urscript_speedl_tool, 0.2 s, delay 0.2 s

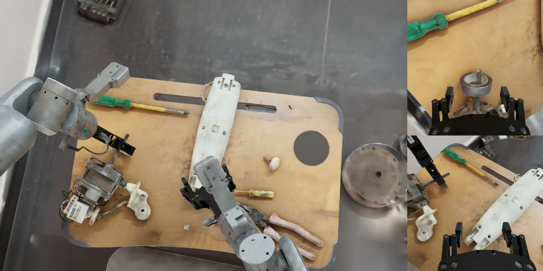R -4 1084 197, -39 62 68, 86 0 50, 60. L -188 1156 283, 29 96 -1, 85 -26 -47, 69. Camera 1222, 0 97 25, 100 0 0

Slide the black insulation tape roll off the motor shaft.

speedl(in_tool([0.000, 0.000, 0.000, 0.00, 0.00, 0.00]), a=5) # right
rq_move(36) # right
speedl(in_tool([0.000, -0.001, 0.023, 0.00, 0.00, 0.00]), a=5) # left
rq_move(0) # left
